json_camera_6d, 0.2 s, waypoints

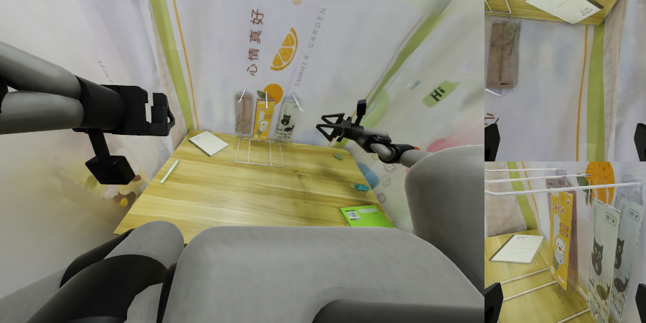R 328 -162 557, -82 -43 37, 57 -57 59, 90. L -192 -86 279, -2 -14 99, -100 -3 -2, 89. Base. Camera 511, 5 -70 -72
{"right": {"position": [0.328, -0.162, 0.557], "rotation": [0.048, -0.698, -0.715, 0.567, -0.570, 0.595], "gripper": 0.090}, "left": {"position": [-0.192, -0.086, 0.279], "rotation": [-0.031, 0.989, 0.143, -0.999, -0.029, -0.020], "gripper": 0.089}, "base": [0.000, 0.000, 0.000]}

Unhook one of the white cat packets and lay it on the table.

{"right": {"position": [0.330, -0.163, 0.558], "rotation": [0.048, -0.697, -0.716, 0.570, -0.569, 0.592], "gripper": 0.049}, "left": {"position": [-0.193, -0.086, 0.279], "rotation": [-0.031, 0.989, 0.143, -0.999, -0.029, -0.020], "gripper": 0.089}, "base": [0.000, 0.000, 0.000]}
